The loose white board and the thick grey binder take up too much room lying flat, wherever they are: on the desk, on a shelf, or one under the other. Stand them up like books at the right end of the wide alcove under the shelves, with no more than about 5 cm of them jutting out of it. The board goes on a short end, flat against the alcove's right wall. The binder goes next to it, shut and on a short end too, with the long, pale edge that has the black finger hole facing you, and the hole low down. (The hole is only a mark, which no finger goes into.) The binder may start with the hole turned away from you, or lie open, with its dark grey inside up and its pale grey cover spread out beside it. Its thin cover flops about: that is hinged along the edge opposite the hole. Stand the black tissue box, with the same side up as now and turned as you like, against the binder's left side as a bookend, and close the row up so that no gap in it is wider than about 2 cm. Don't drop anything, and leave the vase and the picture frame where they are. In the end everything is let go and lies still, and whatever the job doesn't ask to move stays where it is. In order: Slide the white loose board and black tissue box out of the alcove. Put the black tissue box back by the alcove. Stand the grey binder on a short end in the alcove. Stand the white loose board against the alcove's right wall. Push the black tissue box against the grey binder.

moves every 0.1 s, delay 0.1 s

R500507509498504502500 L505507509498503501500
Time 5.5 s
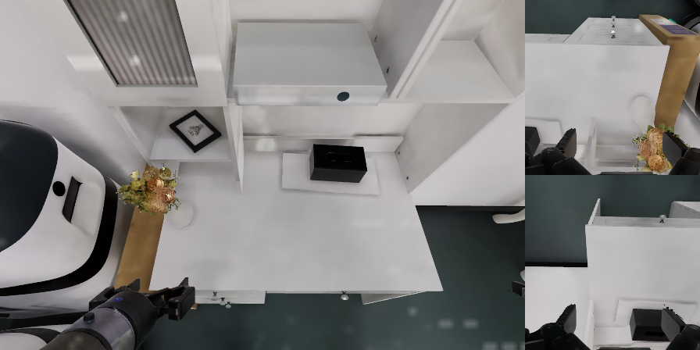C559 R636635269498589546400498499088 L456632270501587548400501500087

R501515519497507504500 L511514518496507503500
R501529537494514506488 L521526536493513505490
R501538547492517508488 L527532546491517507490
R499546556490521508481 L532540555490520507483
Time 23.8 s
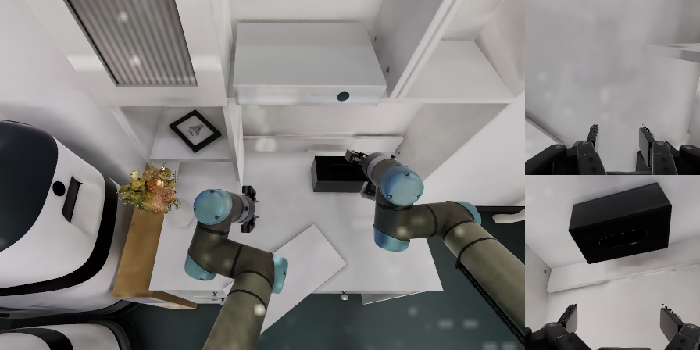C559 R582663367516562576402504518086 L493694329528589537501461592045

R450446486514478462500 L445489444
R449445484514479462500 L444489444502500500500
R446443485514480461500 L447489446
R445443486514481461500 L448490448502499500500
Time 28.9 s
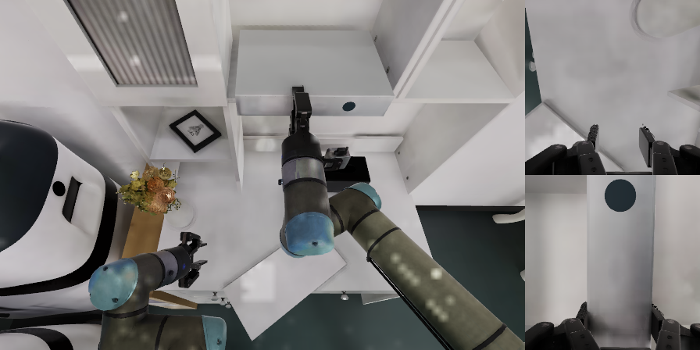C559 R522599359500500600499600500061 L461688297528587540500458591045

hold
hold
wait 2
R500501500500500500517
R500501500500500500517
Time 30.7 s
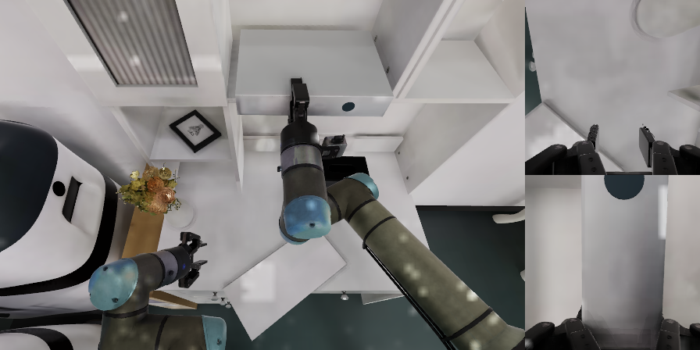C559 R522600367500500600500600500061 L461688297528587540500458591045

R500493499500500500460
R500486497
R501482495
R501480493
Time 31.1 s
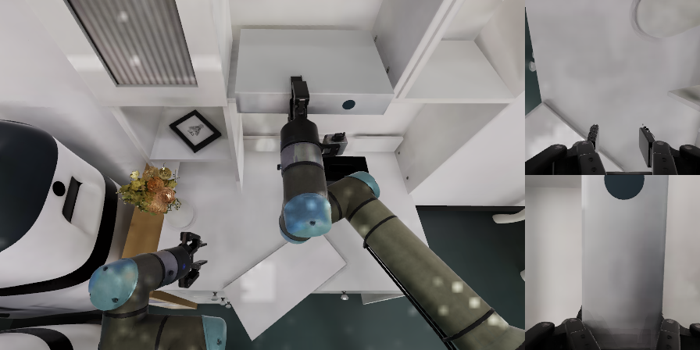C559 R522597366500501600500600499060 L461688297528587540500458591045

R500487495
R500492497
R500496498
R500497498
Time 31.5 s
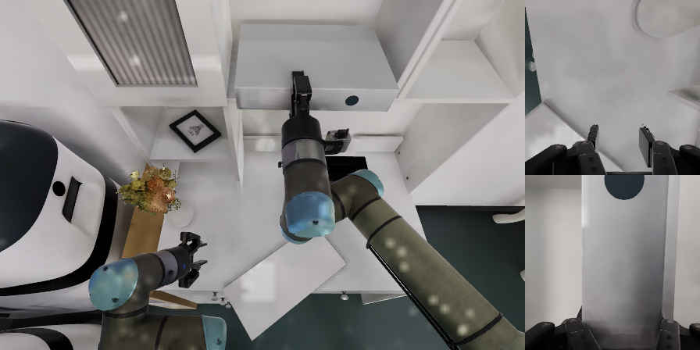C559 R522595365500501600500600499060 L461688297528587540500458591045

R500497498
R500497499
hold
hold
hold
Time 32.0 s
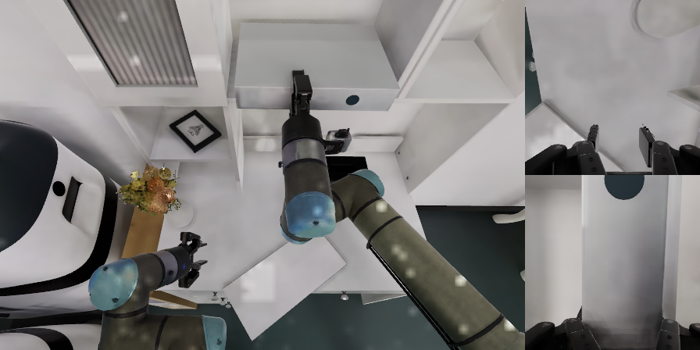C559 R522594365500500600500600500060 L461688297528587540500458591045

hold
R500500490
R500500480
R500502466
R500504462
R500504458
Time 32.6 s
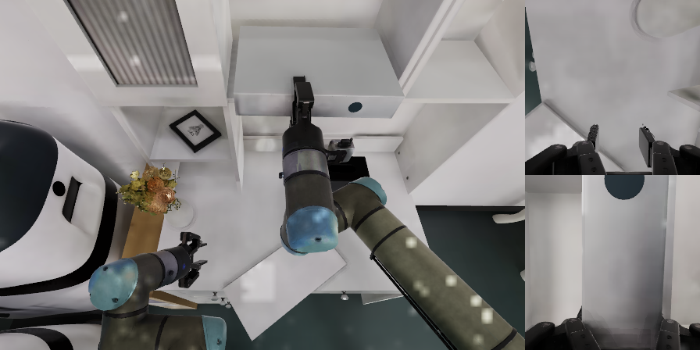C559 R522593355500500600500600500060 L461688297528587540500458591045

R501504458
R500504458
R500504458
R500504458
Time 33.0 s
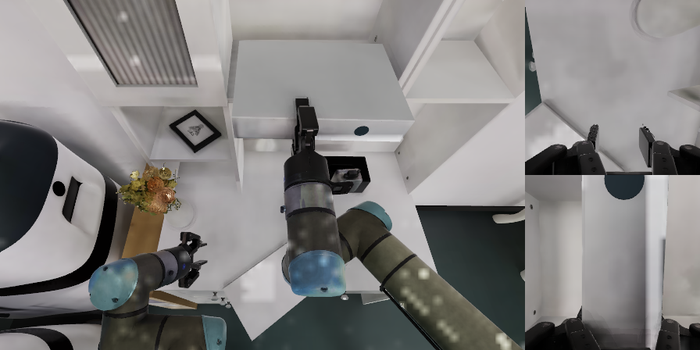C559 R522593340500500600500600500060 L461688297528587540500458591045

R501504457
R501504458
R500504458
R500504458
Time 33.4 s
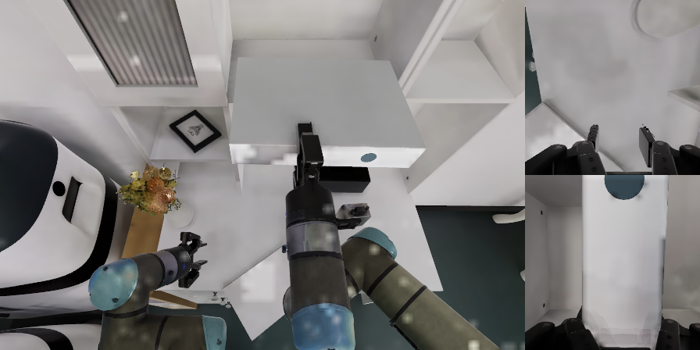C559 R522593324500500600499600500060 L461688297528587540500458591045

R499503457
R510512461500498501490
R519520464500496503490
R537537476500496509490
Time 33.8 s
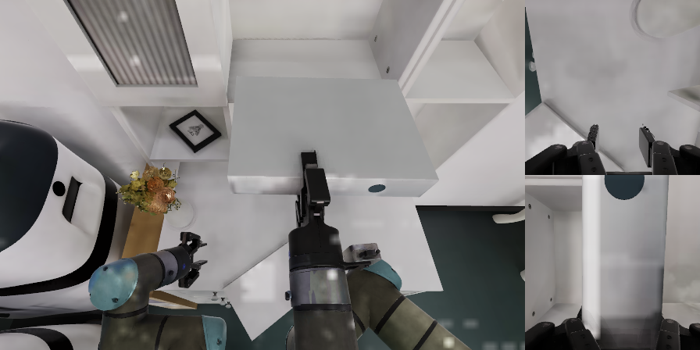C559 R523594311498500600499600500060 L461688297528587540500458591045

R547546486500496513490
R556556498501497517490
R556556501502498518490
R556556505502499520490
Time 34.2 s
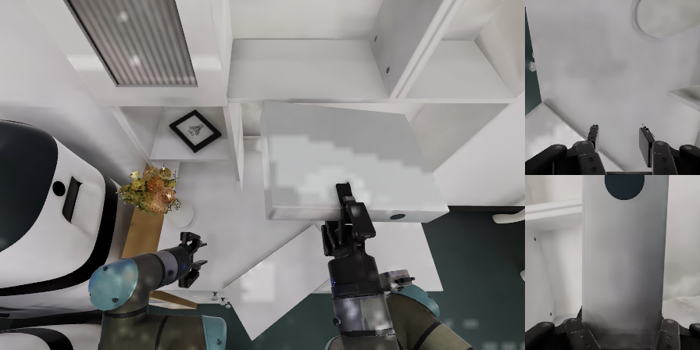C559 R540610306494497600481598502060 L461688297528587540500458591045

R557555506502498520490
R558555507501498520490
R559555508501498521490
R560553508500499523490
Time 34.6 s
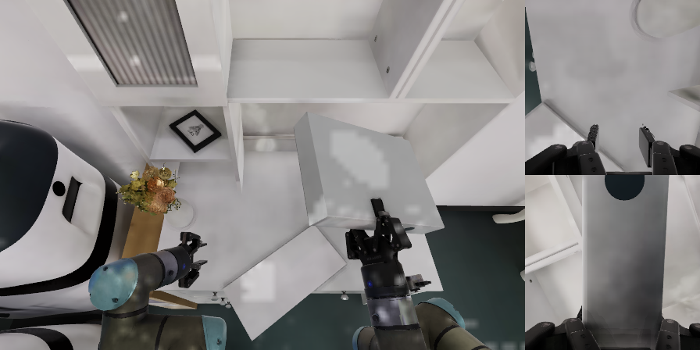C559 R564630308493491599453588505060 L461688297528587540500458591045

R560552509499499524490
R561551508498500525490
R562551509497500526490
R563550509497501529490
